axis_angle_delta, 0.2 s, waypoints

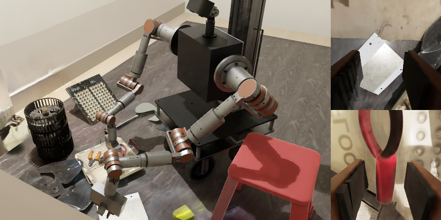R 561 -161 88, 3 0 -100, 1 -100 0, 33. L 761 294 257, 16 -23 -96, 58 -76 28, 35. Base. Camera 950 1193 1386, -39 -73 -56, -88 47 0

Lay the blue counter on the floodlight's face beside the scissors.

right position: 0.0 0.1 0.6; rotation: 0.39 -0.41 0.83 0.2; gripper: 3.3
left position: 0.0 0.0 0.0; rotation: -0.46 0.73 -0.51 0.1; gripper: 3.5
base: 0.0 0.0 0.0
